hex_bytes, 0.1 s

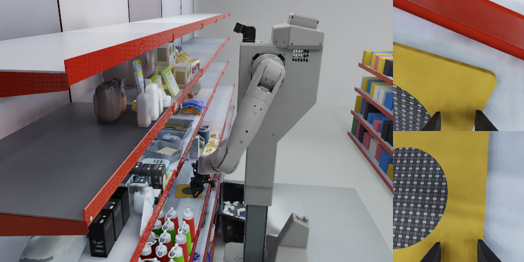R 5 1058 1923, -58 79 -17, -5 18 98, 29. L -12 1057 1794, -20 97 15, 18 19 -97, 27. Camera 1073, 0 34 94, 100 0 0

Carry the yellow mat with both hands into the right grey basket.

81980A7F6800800800B667FA7F97E8800800800B71
